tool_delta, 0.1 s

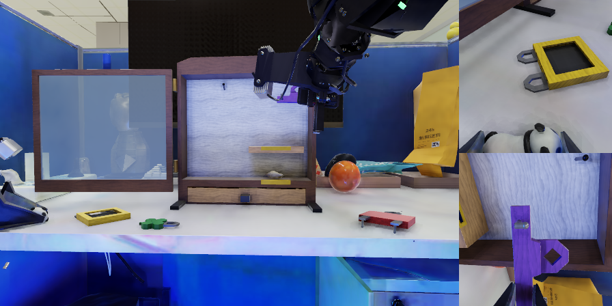R 143 -80 519, 4 24 97, 13 -96 23, 11. L -311 113 471, 81 35 46, 49 1 -87, 52. Camera 124, 0 3 100, 100 0 0

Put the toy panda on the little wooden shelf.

R552516509474506479489 L500500500500500500460
